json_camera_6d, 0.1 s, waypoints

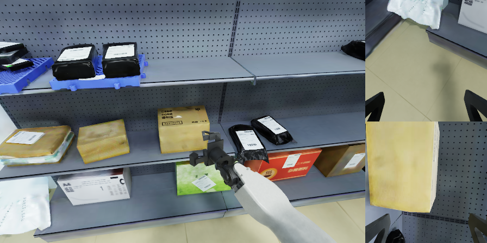R 94 86 759, -35 -39 85, -6 -90 -43, 89. L -489 536 537, -60 19 78, 72 -29 63, 90. Base. Head -44 37. Camera 279, 0 -80 -60
{"right": {"position": [0.094, 0.086, 0.759], "rotation": [-0.934, 0.205, -0.292, -0.061, -0.899, -0.433], "gripper": 0.089}, "left": {"position": [-0.489, 0.536, 0.537], "rotation": [-0.346, -0.937, -0.033, 0.723, -0.289, 0.627], "gripper": 0.090}, "base": [0.000, 0.000, 0.000], "head": [-0.763, 0.646]}

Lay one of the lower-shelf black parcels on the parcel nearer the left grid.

{"right": {"position": [0.148, 0.081, 0.766], "rotation": [-0.934, 0.205, -0.292, -0.061, -0.899, -0.433], "gripper": 0.090}, "left": {"position": [-0.489, 0.536, 0.537], "rotation": [-0.346, -0.937, -0.034, 0.724, -0.290, 0.626], "gripper": 0.090}, "base": [0.000, 0.000, -0.001], "head": [-0.757, 0.646]}
